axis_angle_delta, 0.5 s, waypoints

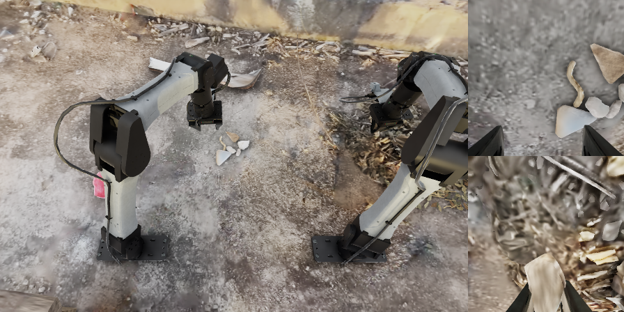R 352 -441 97, -3 -1 -100, 11 -99 1, 20. L 362 100 100, 1 -1 -100, 4 -100 1, 55. Camera -70 0 733, 46 2 -89, 1 -100 -2

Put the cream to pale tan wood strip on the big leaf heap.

right position: 1.0 -4.7 -2.8; rotation: 0.05 -0.79 -0.62 1.3; gripper: 1.2
left position: -1.0 -7.6 0.3; rotation: 0.02 -0.30 0.95 2.1; gripper: 5.4
